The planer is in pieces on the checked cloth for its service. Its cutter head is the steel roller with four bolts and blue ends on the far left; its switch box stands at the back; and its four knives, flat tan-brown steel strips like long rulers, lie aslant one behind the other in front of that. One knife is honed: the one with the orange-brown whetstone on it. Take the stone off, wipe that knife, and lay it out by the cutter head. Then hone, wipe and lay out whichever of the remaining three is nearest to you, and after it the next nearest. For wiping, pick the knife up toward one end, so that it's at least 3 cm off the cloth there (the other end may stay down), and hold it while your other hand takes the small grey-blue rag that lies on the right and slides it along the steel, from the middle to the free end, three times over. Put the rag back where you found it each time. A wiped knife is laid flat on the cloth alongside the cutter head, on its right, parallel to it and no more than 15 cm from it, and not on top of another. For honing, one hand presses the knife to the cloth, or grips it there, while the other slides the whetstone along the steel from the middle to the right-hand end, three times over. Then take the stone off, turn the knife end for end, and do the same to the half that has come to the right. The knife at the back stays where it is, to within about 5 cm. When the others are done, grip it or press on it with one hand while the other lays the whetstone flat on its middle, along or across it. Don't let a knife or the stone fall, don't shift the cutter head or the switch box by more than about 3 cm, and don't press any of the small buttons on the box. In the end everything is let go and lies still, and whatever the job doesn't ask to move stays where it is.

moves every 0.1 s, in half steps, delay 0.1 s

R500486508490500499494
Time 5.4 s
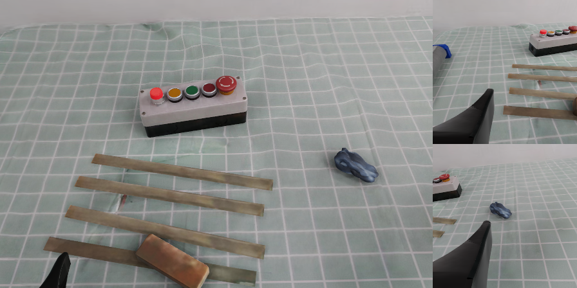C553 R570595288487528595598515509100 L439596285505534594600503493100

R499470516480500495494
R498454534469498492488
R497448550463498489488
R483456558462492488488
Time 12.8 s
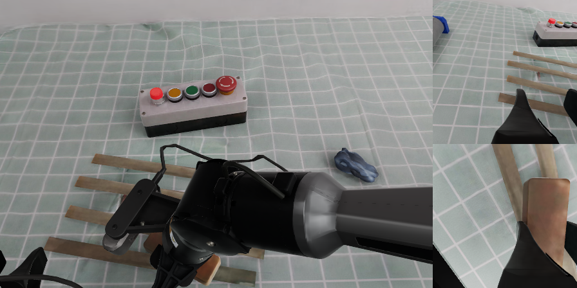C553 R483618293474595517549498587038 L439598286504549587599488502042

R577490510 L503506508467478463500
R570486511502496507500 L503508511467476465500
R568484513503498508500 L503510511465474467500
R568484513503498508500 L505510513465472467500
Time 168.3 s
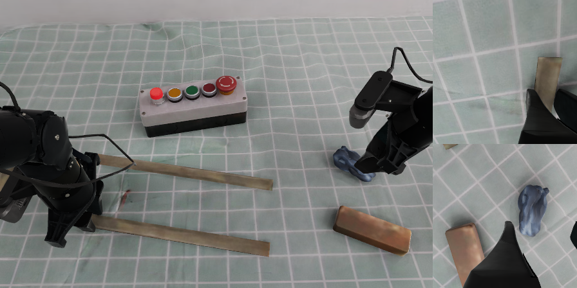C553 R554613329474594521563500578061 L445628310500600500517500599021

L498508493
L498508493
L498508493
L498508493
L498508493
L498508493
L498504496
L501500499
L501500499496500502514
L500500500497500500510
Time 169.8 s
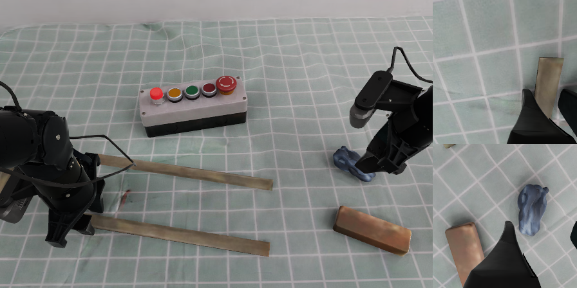C553 R554613329474594521563500578061 L445628310500600499517501599030

L500506497
L500506497
L500506497
L499506499
L500506497
L500504497
L500504497
L500504497499500501469
L500504497499500501469
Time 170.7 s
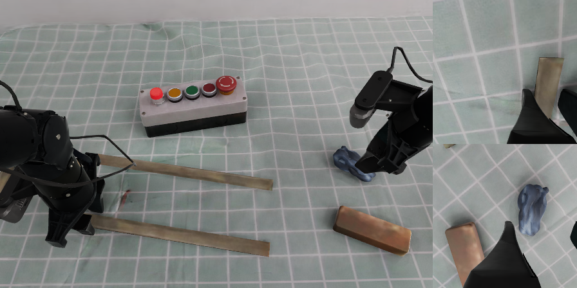C553 R554613329474594521563500578061 L445628310500600499516501599026

L498500496500500500479
L498498496500500500479
L498500496500500500479
hold
hold
hold
hold
hold
L498500496
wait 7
R492510509500510500500 L500484497
R483518520500518500500 L501470499
R481536520500516500500 L503452497502500510490
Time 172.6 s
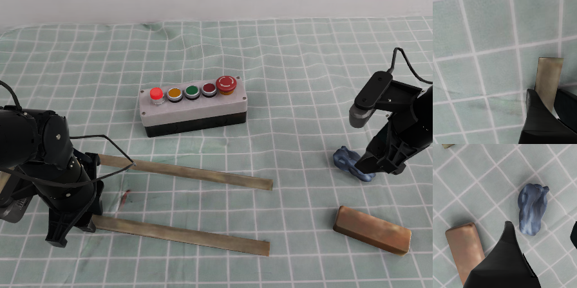C553 R554614329475595520565501576061 L445628309500600498516502599021

R481548523504510501500 L504434501505500521490
R485554519506504500500 L505424513512502525490
R486558512 L505424518515502525490
R487538505 L500444517513502518490
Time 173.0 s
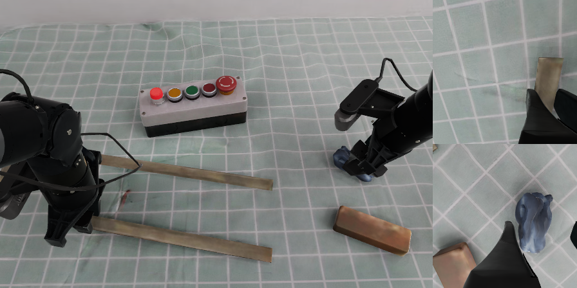C553 R552622333477595522570500571061 L446622307490599496516506599021

R489520500 L499460516510500510490
R490506499 L499470516510500504490
R491504497 L499474516510500501490
R491504497501498501494 L498474517510500501490
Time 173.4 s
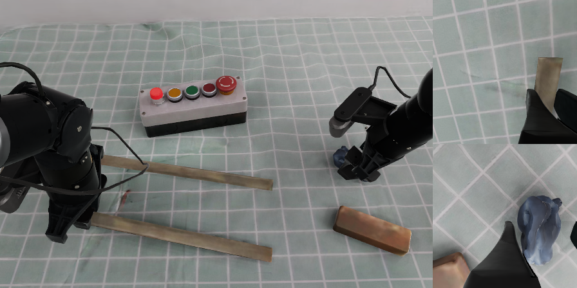C553 R552625333478595522570500571061 L446619307484599497516506599021

R491504497501498501494 L498474517510500501490
R494502497501500501488 L500478514508500500490
R496502499500500500488 L503486508
R499502499500500500488 L503492506
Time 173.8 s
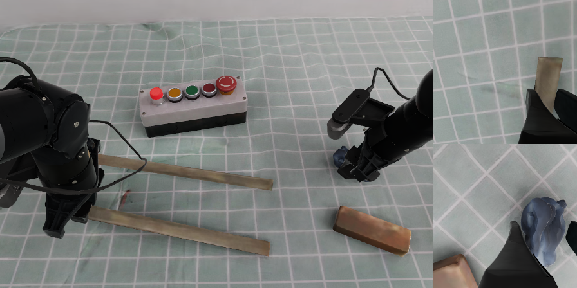C553 R551625333477595523570500572048 L446617309483599500516502599021

R500500500500500500488 L503496503
R501500501500500500488
R501500501500500500488
R501500501500500500488
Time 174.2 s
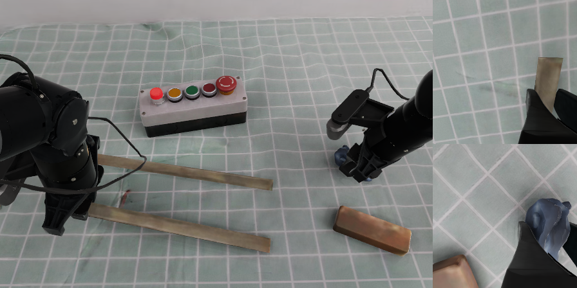C553 R551626333477595523570500572035 L446616309484599501515501599021

R501500501500500500488
R500500500500500500488
R500500500500500500494
R500500500500500500494
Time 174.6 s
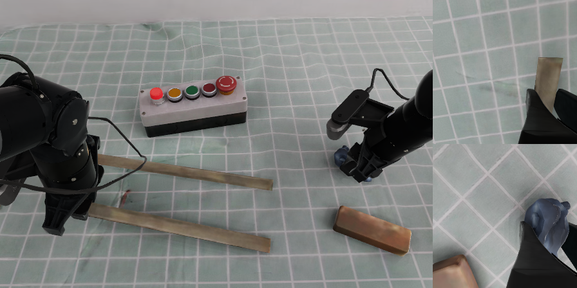C553 R551626333477595523570500572032 L446616309484599501516501599021

R500476500500500500494
R500452500500500500504
R489432495500498500500
R477420489500494500500
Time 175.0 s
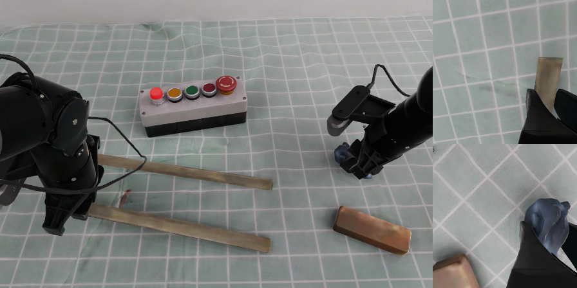C553 R550623333476594523570500572032 L446616309484599501516501599021

R454440478500488500500
R437460470501482501500
R427476463501480501500
R424482463501480501500
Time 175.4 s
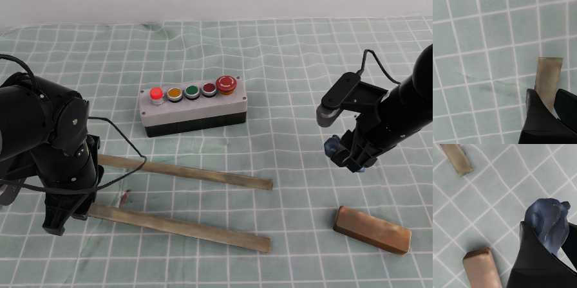C553 R542615330474594521565501576032 L446616309484599501516501599021

R424486463501480501500
R426488462501480501500
R427486463504480501500
R427486466504482501500
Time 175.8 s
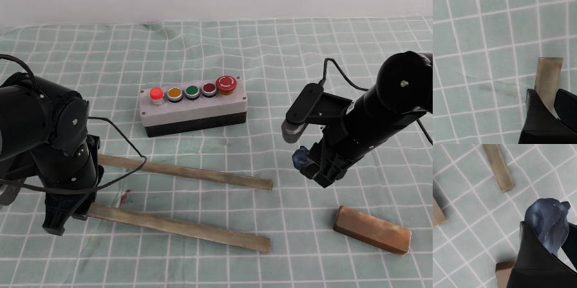C553 R529614324470594517555502584032 L446616309484599501516501599021

R426486468506482503500
R424484472506482503500
R422484475506480503500
R420486476506480503500
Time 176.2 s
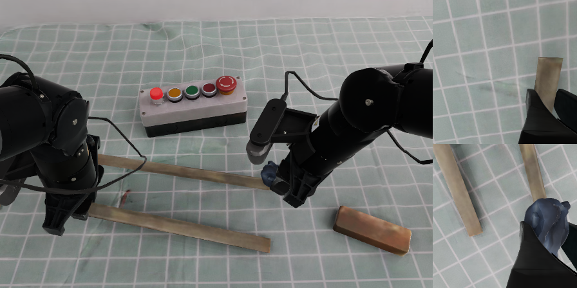C553 R517613317467593514545502589032 L446616309484599501516501599021

R422488475506482503500
R422490472506482503500
R422488472506482503500
R420488473506480503500
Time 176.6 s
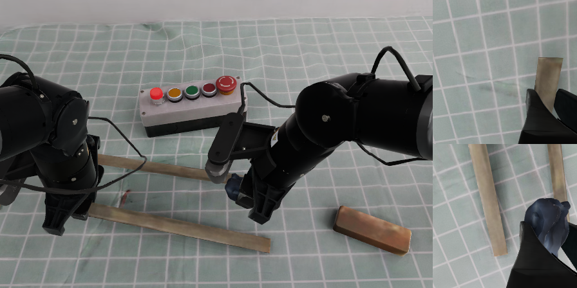C553 R503612312464593511535502594032 L446616309484599501516501599021

R420488473504480504500
R420488473504480504500
R422490472504480504500
R423492471503480503500
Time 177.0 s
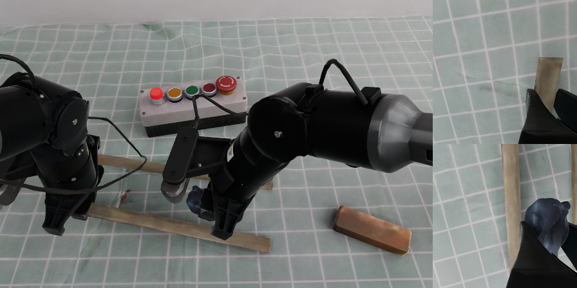C553 R490611307460591509523501597032 L446616309484599501516501599021

R449494478503486500500
R456504488501492499500
R459512497
R459514499
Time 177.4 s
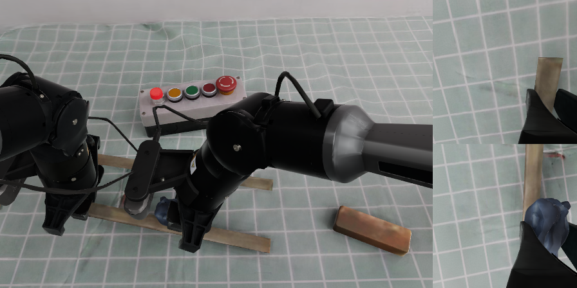C553 R480612304458591507516500599032 L446616309484599501516501599021

R472508501
R480508503
R485510505
R485512505
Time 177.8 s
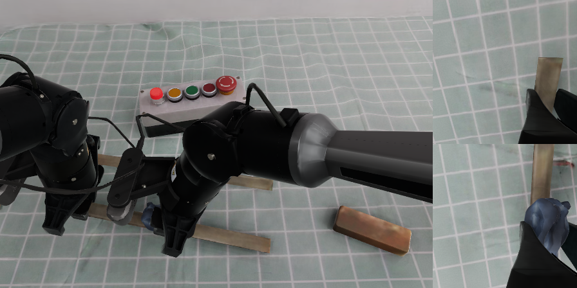C553 R476615303460591505516501599032 L446616309484599501516501599021

R486506506
R489504506
R490506504
R490512504
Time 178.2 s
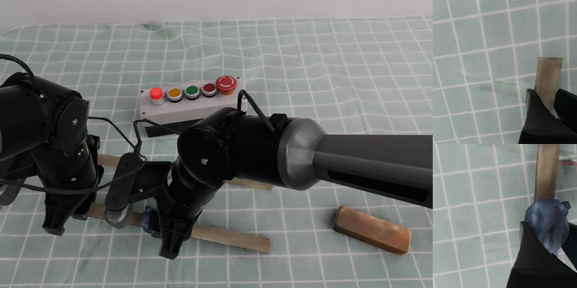C553 R475617304460591505516501599032 L446616309484599501516501599021

R494516503
R496514502
R497510500
R499510499
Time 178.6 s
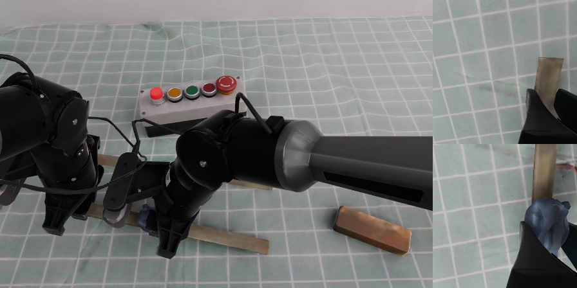C553 R474618304459591507516500599032 L446616309484599501516501599021

R500510500
R500510500
R500510500
R499510499
R500510497
R500508497
R501508499
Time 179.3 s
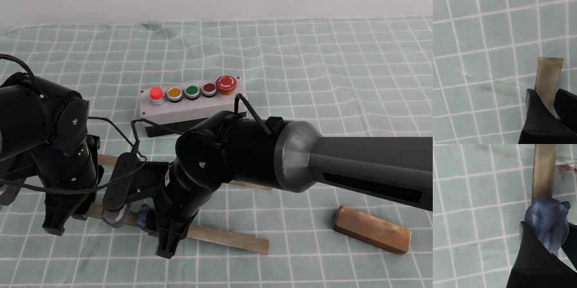C553 R473618304458591507516500599032 L446616309484599501516501599021

R503508497
R503508497
R503508497
R531516494
R559526487
R585534484497500494500
R573530484493500490500
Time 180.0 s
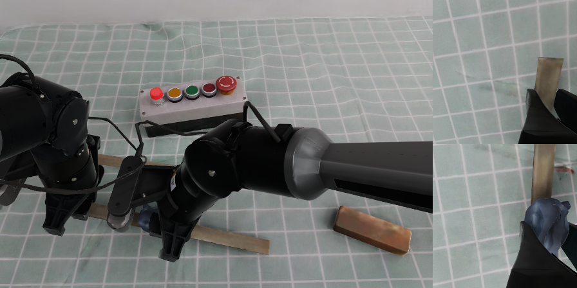C553 R475618304455589511516496599032 L446616309484599501516501599021

R584534481490500487500
R597538474490498485500
R608538474490500485500
R611538471488500486500
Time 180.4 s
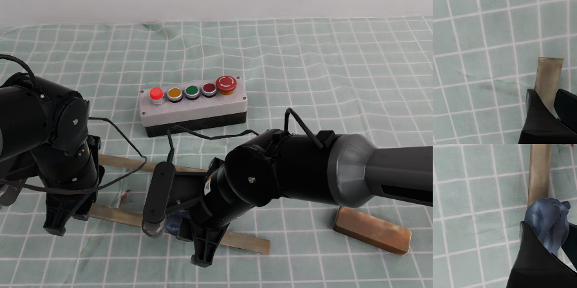C553 R485620303455589512516495599032 L446616309484599501515502599021

R614538468487498485500
R612538466487498485500
R612538464487498485500
R614536462487498488500
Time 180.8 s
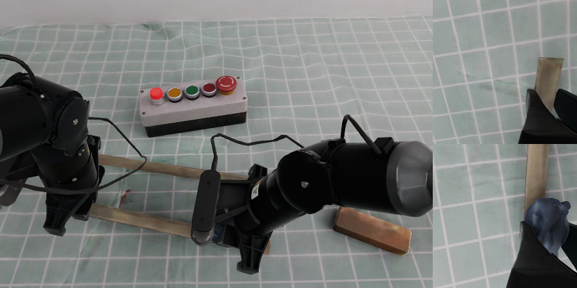C553 R499622302458590513516494598032 L446616309484599501515502599021

R609536461487498488500
R580510466486498489500
R550484468487498490500
R504480476487498493500
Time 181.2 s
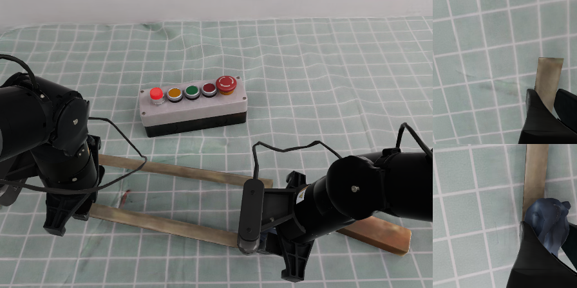C553 R512624300461591512516494599032 L446616309484599501515502599021

R463476489489498497500
R434470506494500503500
R418466513499502504500
R414466515500502506500
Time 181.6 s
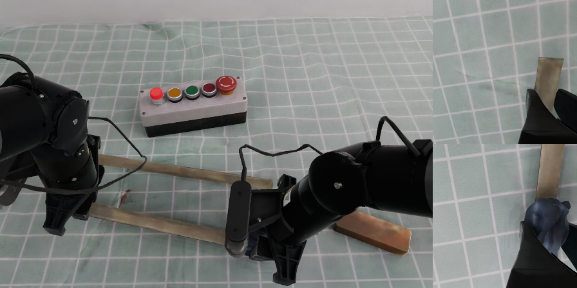C553 R507624298464593506515500599032 L446616309484599501515501599021

R417466515500502506500
R417466515500500506500
R417466515
R420464514500500506500
